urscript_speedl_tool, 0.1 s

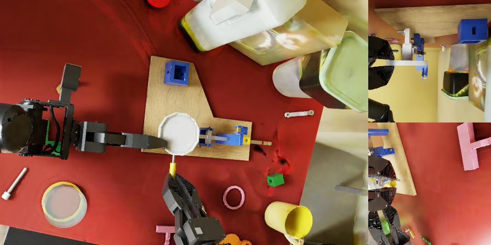R 288 796 -107, -15 67 72, -95 -31 9, 12. L 253 772 -32, 99 0 -10, 0 -100 0, 9. Camera 868, 37 93 1, 93 -37 0

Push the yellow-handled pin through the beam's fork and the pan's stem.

speedl(in_tool([0.000, 0.000, 0.000, 0.00, 0.00, 0.00]), a=5) # right
rq_move(255) # right
speedl(in_tool([-0.005, 0.000, 0.011, 0.00, 0.00, 0.00]), a=5) # left
rq_move(255) # left
